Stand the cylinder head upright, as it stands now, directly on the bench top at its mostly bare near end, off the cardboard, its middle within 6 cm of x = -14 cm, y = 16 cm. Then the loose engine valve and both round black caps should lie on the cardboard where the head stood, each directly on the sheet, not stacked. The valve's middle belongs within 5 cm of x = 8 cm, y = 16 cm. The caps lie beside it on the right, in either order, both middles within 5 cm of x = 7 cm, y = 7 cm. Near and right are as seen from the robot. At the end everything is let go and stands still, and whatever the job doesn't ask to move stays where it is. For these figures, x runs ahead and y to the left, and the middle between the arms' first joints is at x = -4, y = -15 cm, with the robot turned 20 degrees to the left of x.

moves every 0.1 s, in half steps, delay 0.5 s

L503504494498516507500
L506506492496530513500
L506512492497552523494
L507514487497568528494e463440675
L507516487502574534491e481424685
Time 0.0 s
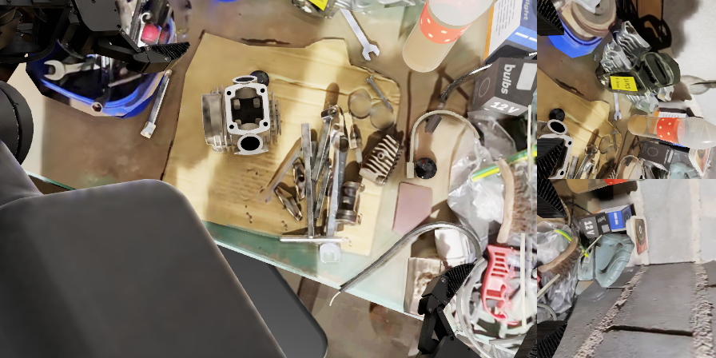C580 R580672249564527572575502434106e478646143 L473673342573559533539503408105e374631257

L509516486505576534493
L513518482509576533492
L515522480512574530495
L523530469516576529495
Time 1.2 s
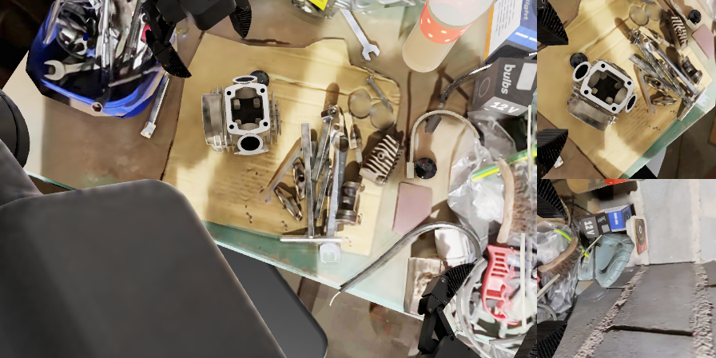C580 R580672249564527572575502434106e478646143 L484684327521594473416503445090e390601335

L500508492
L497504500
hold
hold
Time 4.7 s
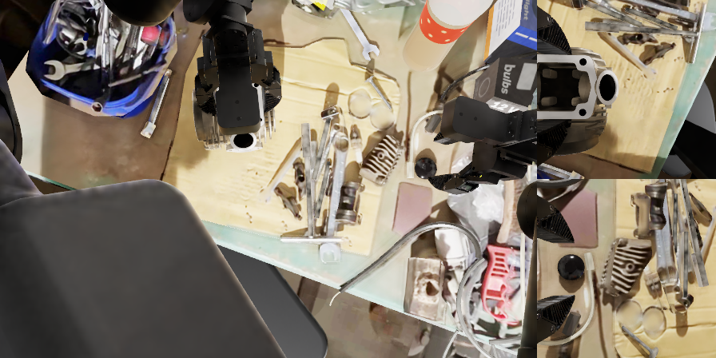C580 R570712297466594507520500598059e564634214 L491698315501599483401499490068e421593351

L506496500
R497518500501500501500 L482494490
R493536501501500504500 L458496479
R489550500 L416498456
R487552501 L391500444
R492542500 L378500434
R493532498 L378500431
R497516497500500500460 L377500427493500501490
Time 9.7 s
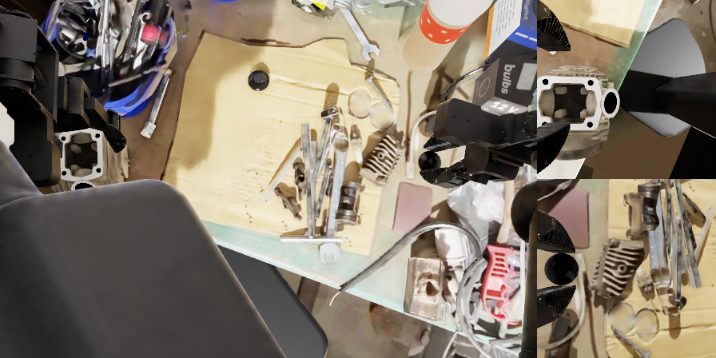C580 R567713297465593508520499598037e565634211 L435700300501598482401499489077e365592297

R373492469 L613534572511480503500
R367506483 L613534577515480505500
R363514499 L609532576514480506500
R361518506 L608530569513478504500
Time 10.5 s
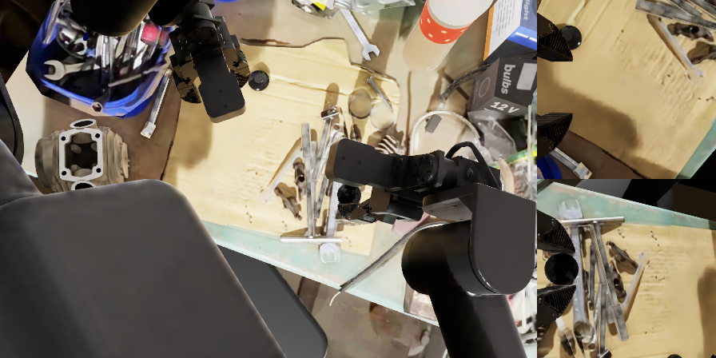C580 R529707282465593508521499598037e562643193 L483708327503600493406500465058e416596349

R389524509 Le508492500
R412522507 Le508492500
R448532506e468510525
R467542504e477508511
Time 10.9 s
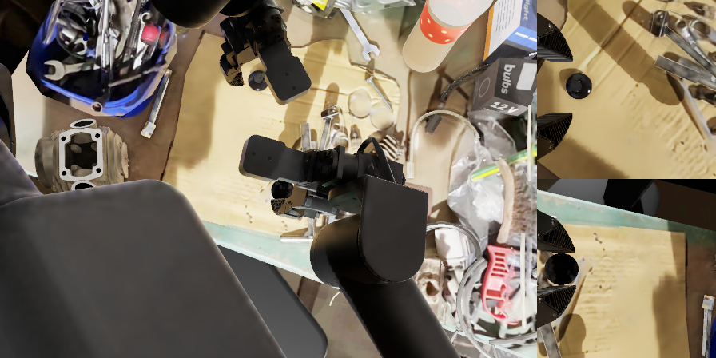C580 R503711285465593508521499598037e553651201 L498713336501600499412500453058e435597352

R492540500
R496532499
R500516497499500501518
R500504497497500500518
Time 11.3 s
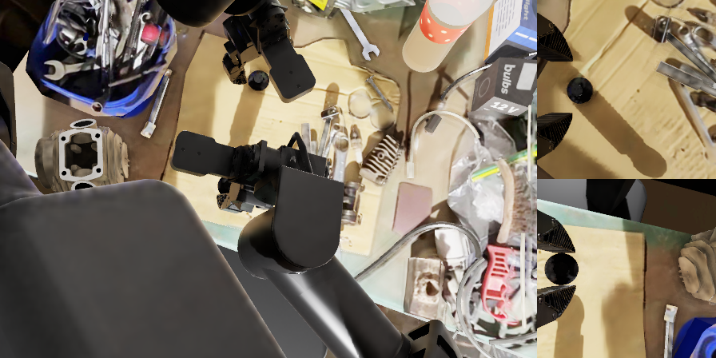C580 R483716288464593508520499598037e543656209 L498713337501600500412501452058e436596352

R500502497499502499516
R500500500500500500507
hold
hold
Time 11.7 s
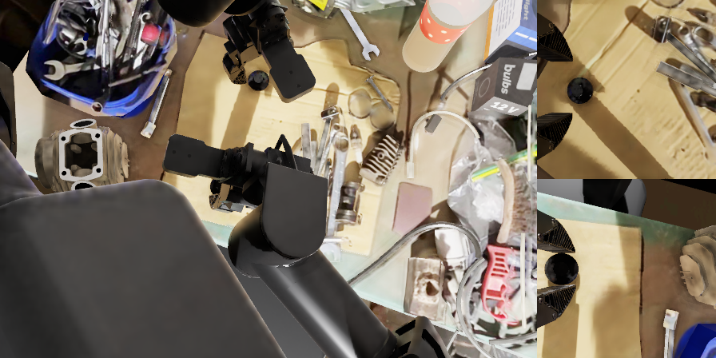C580 R481722288464593508520499598037e540657210 L498713337501600500412501452058e436596352

hold
hold
R501474499 L500518497
R501446499 L499538496
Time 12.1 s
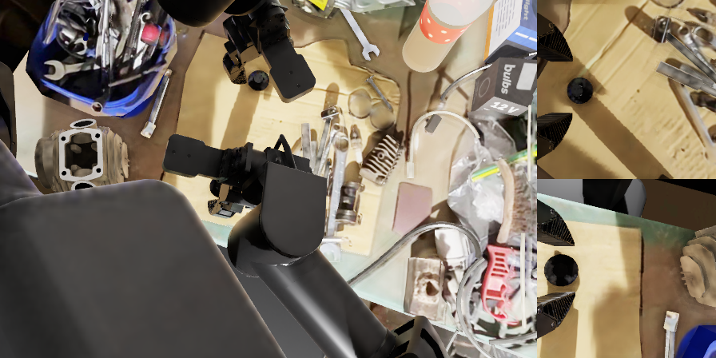C580 R480723288464593507519500598053e540657210 L498713337501600500412501452058e437596352

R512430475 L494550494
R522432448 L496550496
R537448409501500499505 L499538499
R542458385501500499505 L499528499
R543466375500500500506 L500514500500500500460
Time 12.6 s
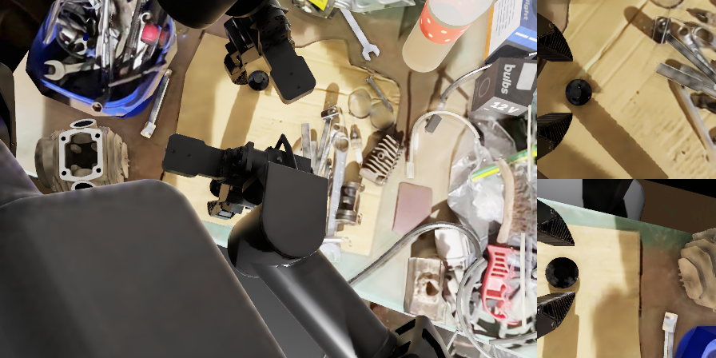C580 R480720287464593506520501598053e541656209 L498715337501600500412501453058e437597352

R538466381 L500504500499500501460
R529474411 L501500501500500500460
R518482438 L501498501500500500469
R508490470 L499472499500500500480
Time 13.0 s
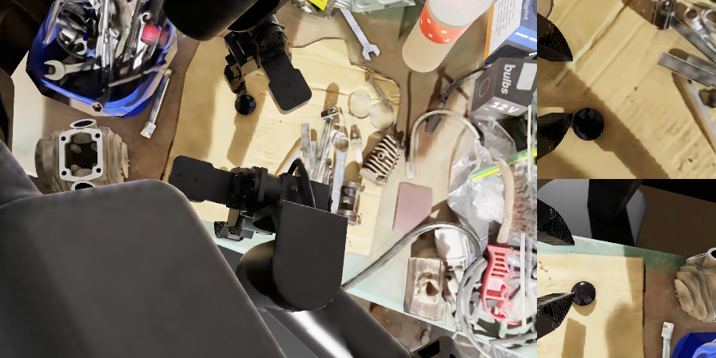C580 R486708275465593508520500598055e549653201 L498723336501600500412501453058e440601352

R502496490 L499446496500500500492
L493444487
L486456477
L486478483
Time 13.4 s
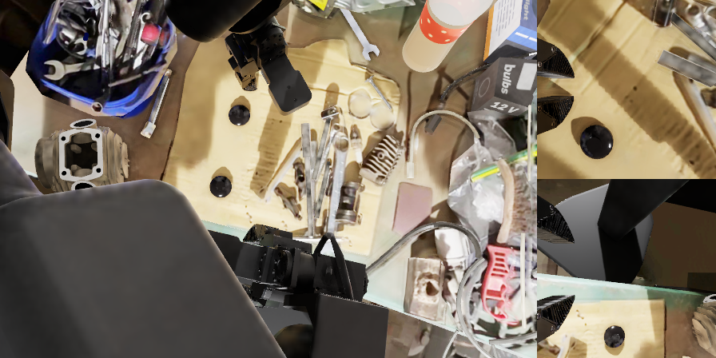C580 R494703254465593507520500598059e557649182 L498724336500600500412500453014e441602352

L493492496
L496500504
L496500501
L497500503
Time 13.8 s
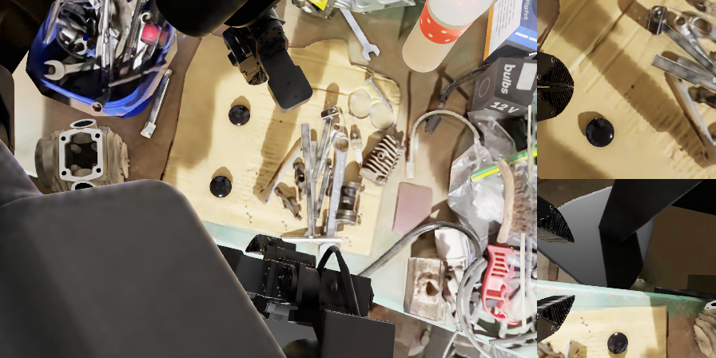C580 R494702251464593507520500598059e558647178 L497716334501600500412501453000e438598352

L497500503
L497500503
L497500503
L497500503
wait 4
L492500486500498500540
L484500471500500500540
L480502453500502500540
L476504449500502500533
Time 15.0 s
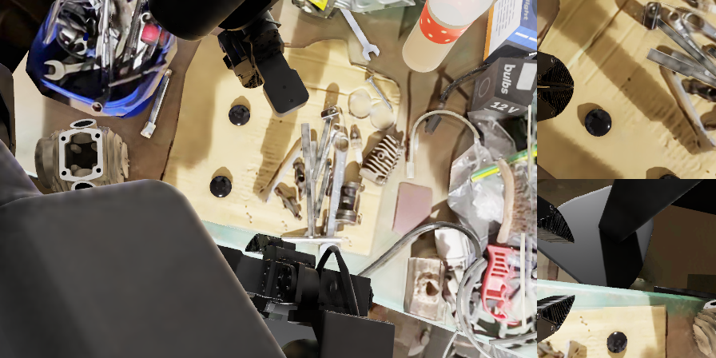C580 R494702252464593508520500598059e558647178 L496714332501600500412500453000e437597352

L478512449497502500521
L481520454497502500512
L489532471
L495542483
L500540494
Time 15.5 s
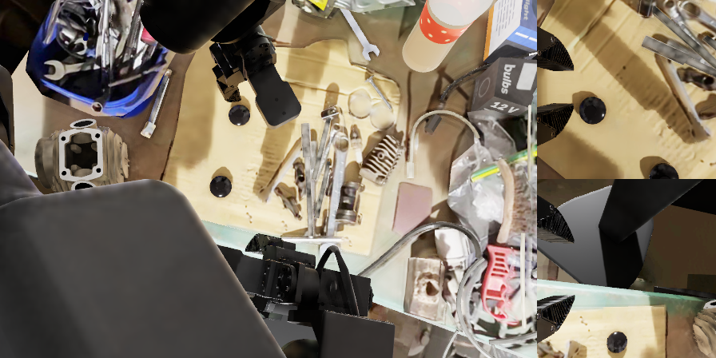C580 R494702252464593508520500598059e558647178 L492714326500600501412501452046e437599352

L503534494
L504518496500500500460
L504504496500500500460
L504498496500502497460
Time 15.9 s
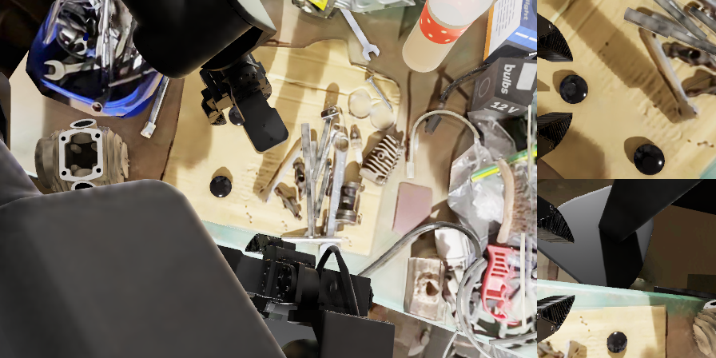C580 R494702252464593508520500598059e558647178 L489719321500600500412500453058e438603352

L503498497500502497465
L500472494500500500465
L500446494500500500465
L500444486
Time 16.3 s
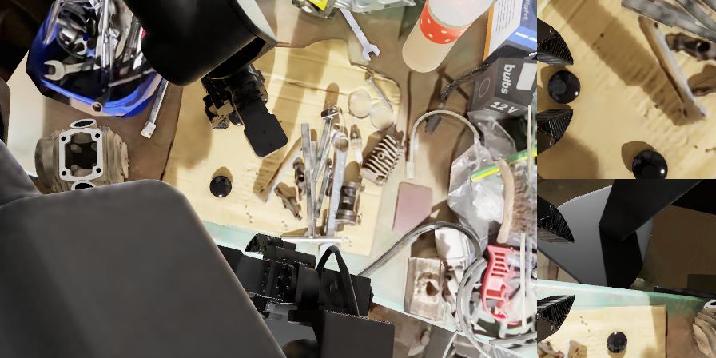C580 R494702252464593508520500598059e558647178 L489724320500600500412500452043e440606351

L495454477
L495476480
L503490492
L504498499
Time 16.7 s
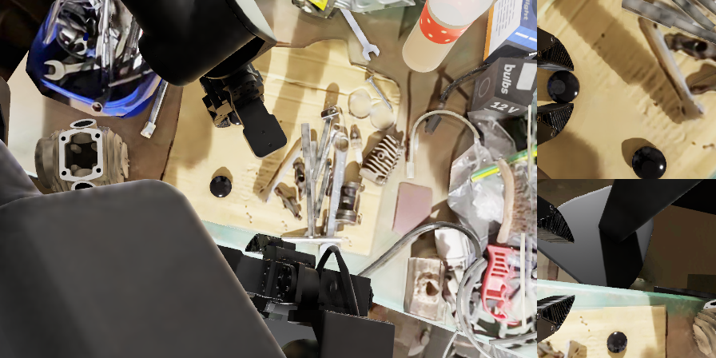C580 R494702252464593508520500598059e558647178 L488721320499600500412500452036e439605351

L504498499
hold
hold
hold
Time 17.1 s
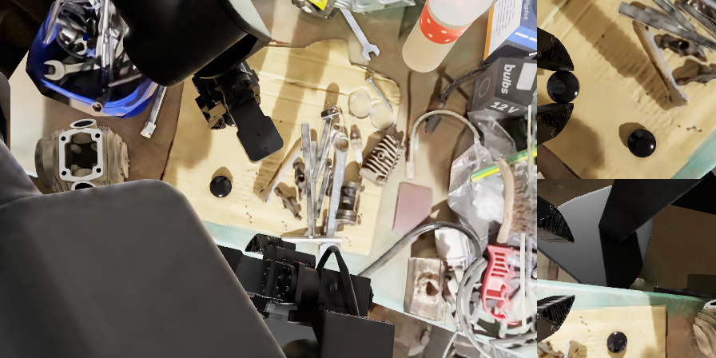C580 R494702252464593508520500598059e558647178 L487714317500600500412500452036e437602352

L488502479
L474504458
L452512427
L448516411
L460532424
L481546452
L490544481e519518493
L494534494e518504499
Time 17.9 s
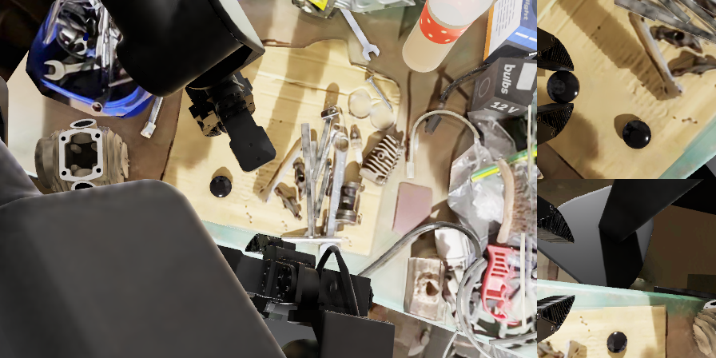C580 R494702252464593508520500598059e558647178 L484715312501600502412501452036e437605351

L500516500499500501518
L500504500500500500518
L503500497499502499515
L501500496499502499507
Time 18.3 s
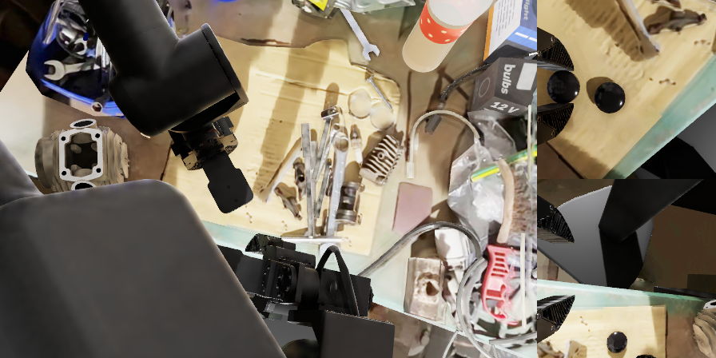C580 R494702252464593508520500598059e558647178 L478721301501600501412501452036e439615349

hold
hold
hold
hold
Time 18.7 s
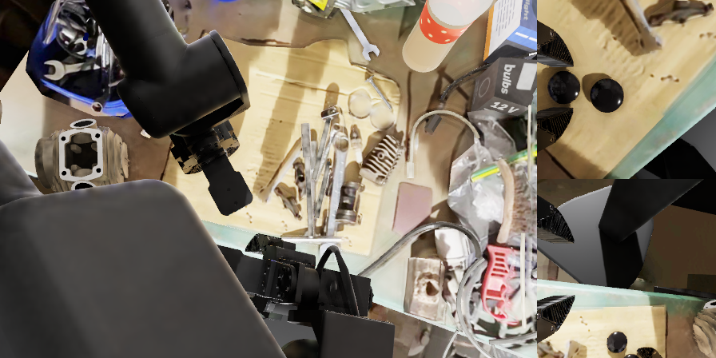C580 R494702252464593508520500598059e558647178 L477724301500600501412501452051e441616348

L500476497
L501450499
L539438515501500499494
L574440528501498499494
L615450542501498496487e566440506
L631460549503498497490e578436500
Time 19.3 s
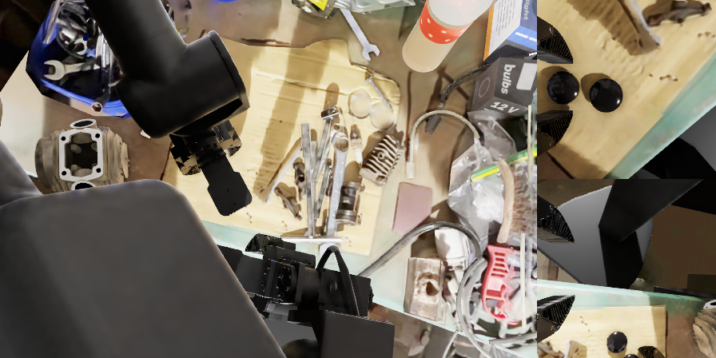C580 R494702252464593508520500598059e558647178 L477723300500600500412500453053e441615349

L639474558503500497489
L638484556503498497493
L632496559501496499495
L630504558
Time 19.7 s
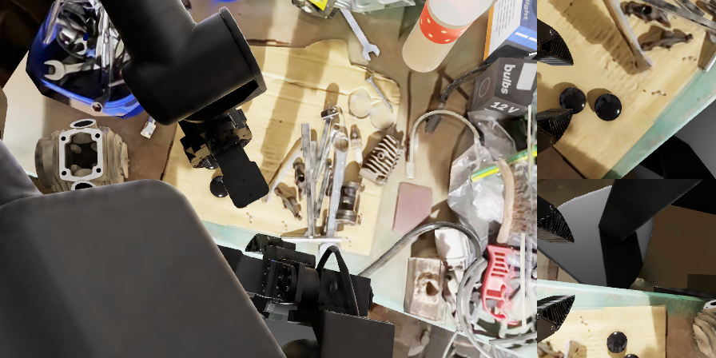C580 R494702252464593508520500598059e558647178 L485713302499600499412499453048e445609350

L629512562
L628514560503496500500
L620514559
L612516556
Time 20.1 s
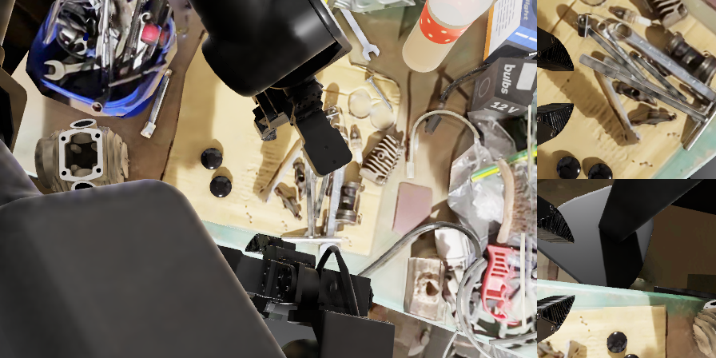C580 R494702252464593508520500598059e558647178 L515708312500600499412499452035e461600347

L581514544
L555510534
L524506516
L508504506
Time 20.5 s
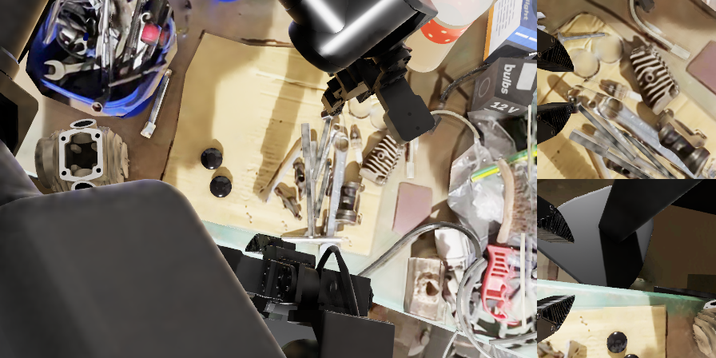C580 R494702252464593508520500598059e558647178 L537710322500600499413500451035e474599342

hold
hold
hold
hold
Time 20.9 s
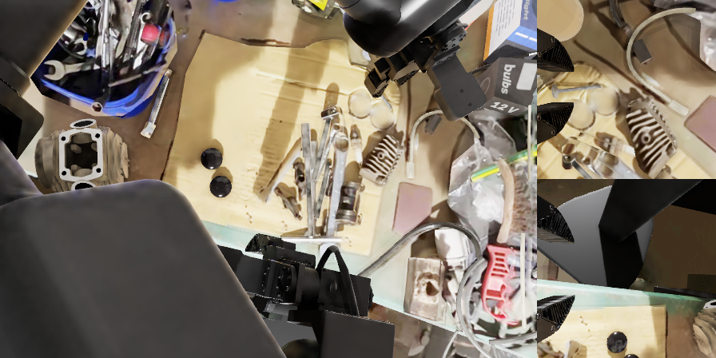C580 R494702252464593508520500598059e558647178 L552712330500600499413500450035e483602336

L494512500500484500500
L489522497500470500500
L490542496500476500500
L497554494500486500500
L496548499500494500500
L499534499
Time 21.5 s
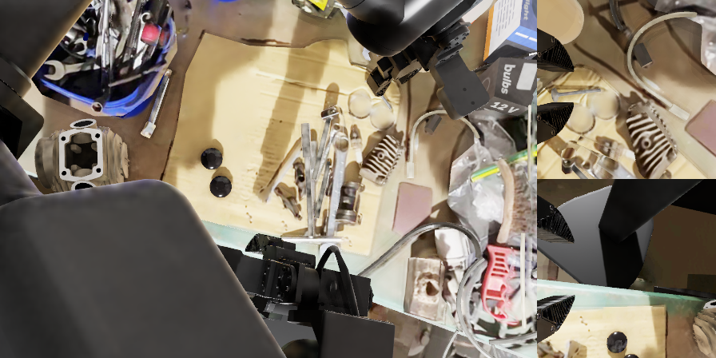C580 R494702252464593508520500598059e558647178 L552713330500600500414500448035e484603335

L503514500500498500466
L501504499500498500466
L503498500500500500475
L501498501500500500494
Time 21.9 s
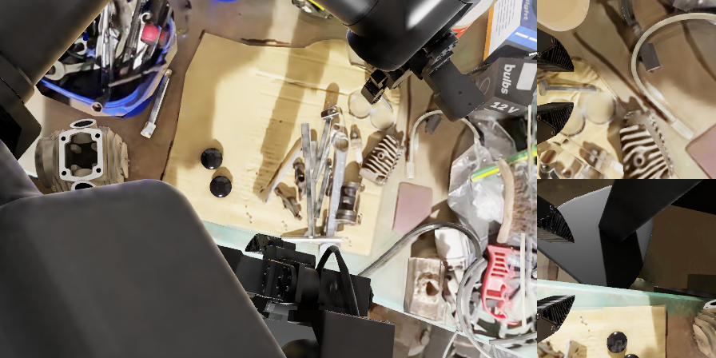C580 R494702252464593508520500598059e558647178 L550723330500600500422500437035e484609333

L500480503
L499464501
L479452504501502499500e471476531
L460450502501506499497e455470540
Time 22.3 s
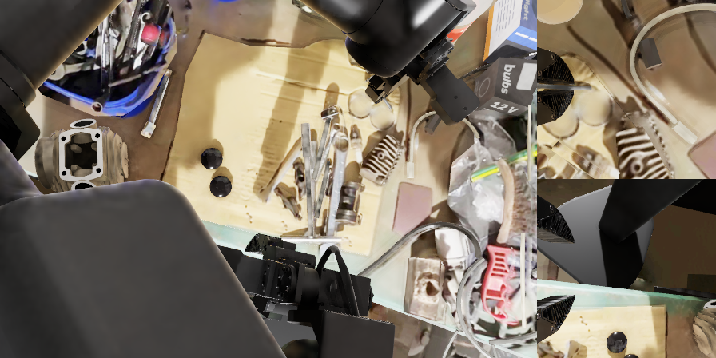C580 R494702252464593508520500598059e558647178 L551724330500600500422500437005e485611332

L458464499500506500497
L467474501500506500497
L480488502
L491494505
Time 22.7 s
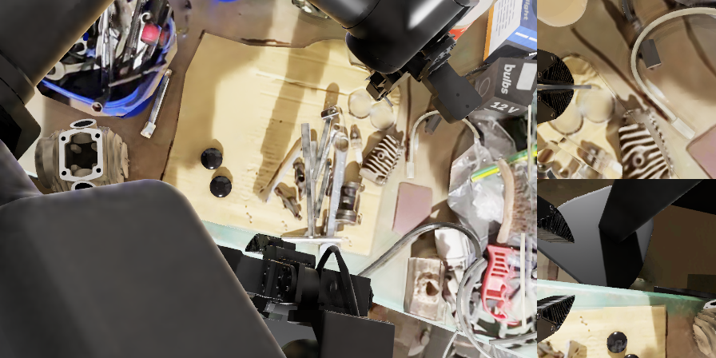C580 R494702252464593508520500598059e558647178 L550720330500600500422500437004e483609334

hold
hold
hold
hold
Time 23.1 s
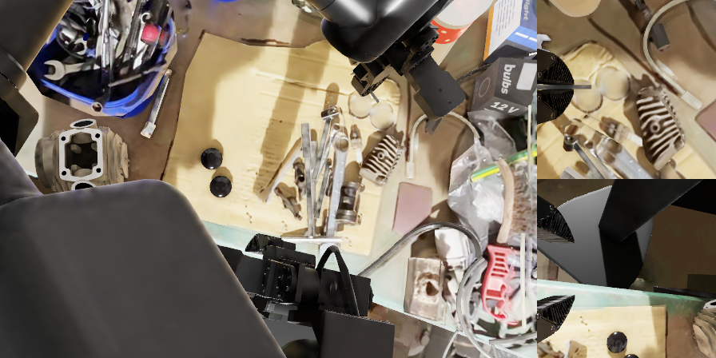C580 R494702252464593508520500598059e558647178 L543714329500600500419500441004e477605340

hold
hold
hold
hold
L472496497500498500497
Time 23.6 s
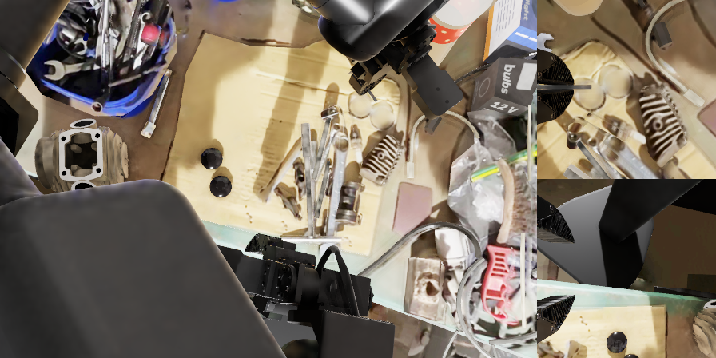C580 R494702252464593508520500598059e558647178 L542714330500600500419500441004e476604340

L442492492499496499497
L401488484497496500497
L377484476499496499497
L363486470
L362488466497498500497
L362494466
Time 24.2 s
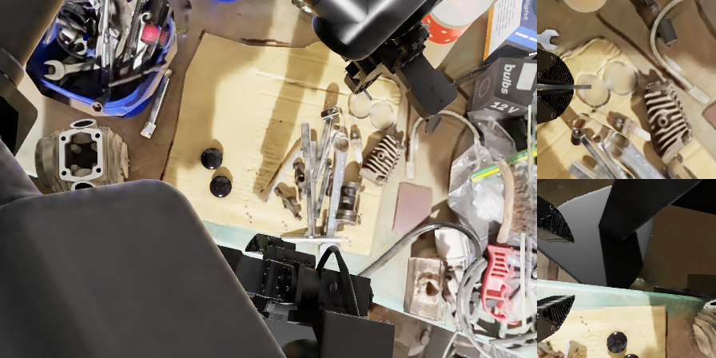C580 R494702252464593508520500598059e558647178 L538714330500600500420500440004e472603342

L359500466500500503497
L364522462
L372540459
L404552467
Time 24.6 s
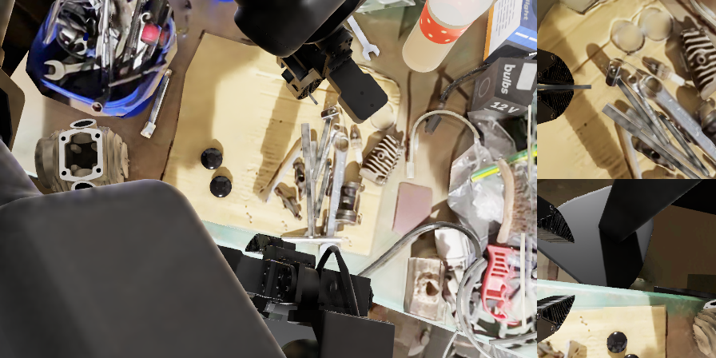C580 R494702252464593508520500598059e558647178 L513711326501600500422501437004e454602349

L435556473
L475546485
L485540493
L500520497499500499517
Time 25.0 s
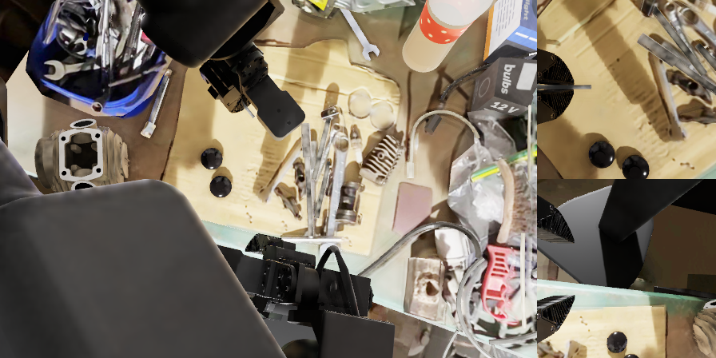C580 R494702252464593508520500598059e558647178 L487713321501600501422502437004e435603351

L501508496499500499517
L503500497499500499514
L503500497499500499506
hold
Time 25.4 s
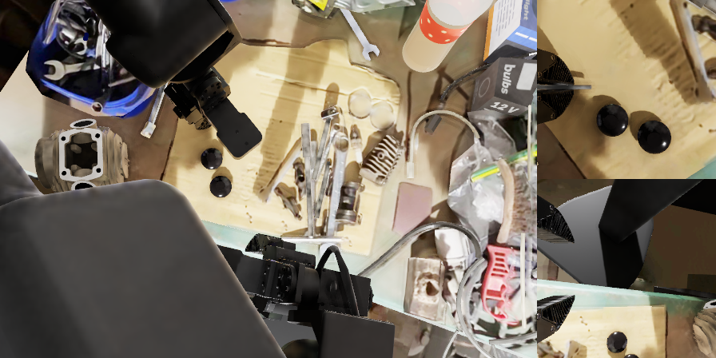C580 R494702252464593508520500598059e558647178 L476722317500600501422500437004e428607350

L501500496
L501500496
L503500497
L503502497
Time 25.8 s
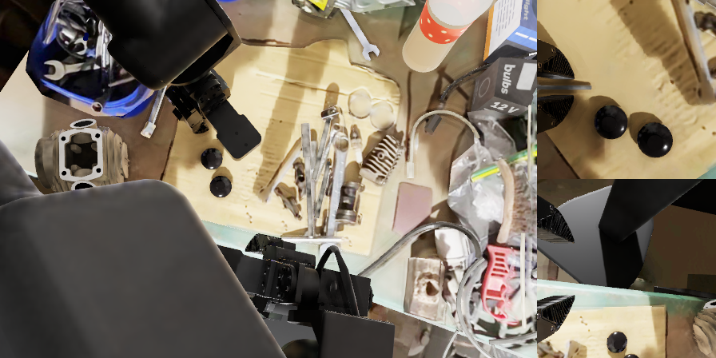C580 R494702252464593508520500598059e558647178 L476724317500600501423500437019e429608350

L503502497
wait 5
L500474497
L500450500
L503418503500500500523
L507398504501500499523
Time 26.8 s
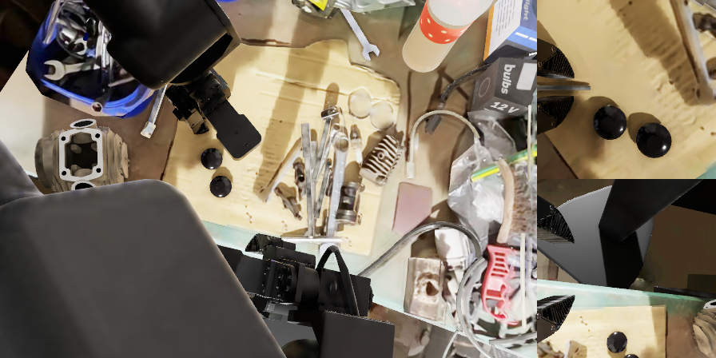C580 R494702252464593508520500598059e558647178 L476724317501600500423501437020e428608350

L511414506503500497535
L511438506503500497524
L504470504501500499515
L504488504501500499505
L500496503
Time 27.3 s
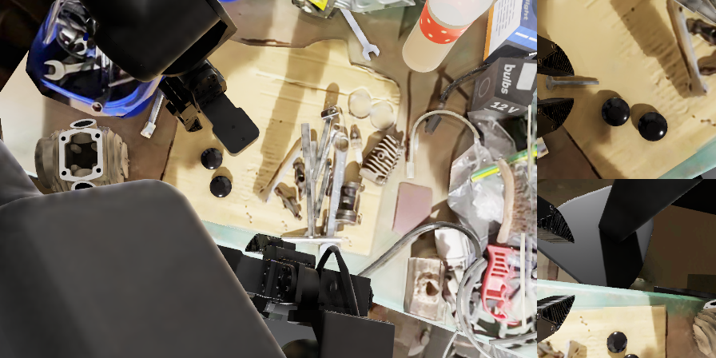C580 R494702252464593508520500598059e558647178 L475711316499600499423498437036e425603351

hold
hold
hold
hold
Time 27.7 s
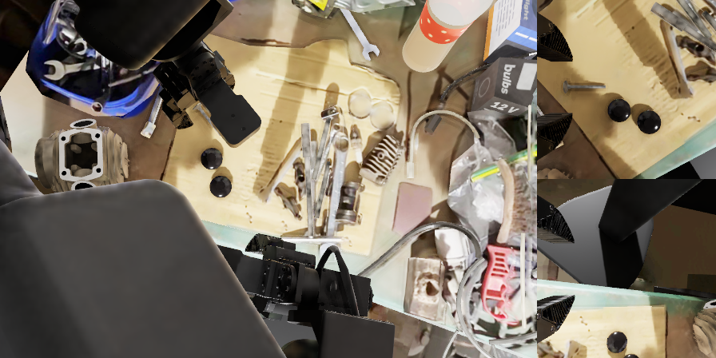C580 R494702252464593508520500598059e558647178 L476703317500600500422500437059e422599351

hold
hold
hold
hold
hold
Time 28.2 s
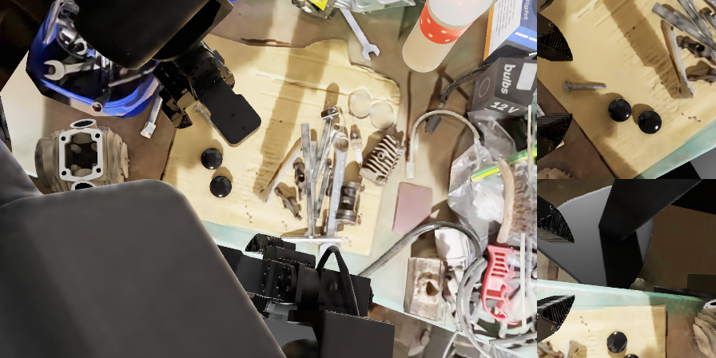C580 R494702252464593508520500598059e558647178 L476703317500600500423500437059e422599351

hold
hold
hold
hold
